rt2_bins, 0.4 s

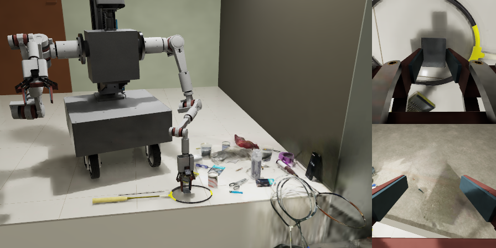R 723 -405 645, 77 -1 -64, -1 -100 1, 78. L 548 247 41, 6 -1 -100, -12 -99 0, 37. Base. Camera 1968 -372 977, -86 38 -34, 40 92 0

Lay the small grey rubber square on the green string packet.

0 128 128 128 128 128 128 0 128 128 132 128 128 128 175 128 128 128
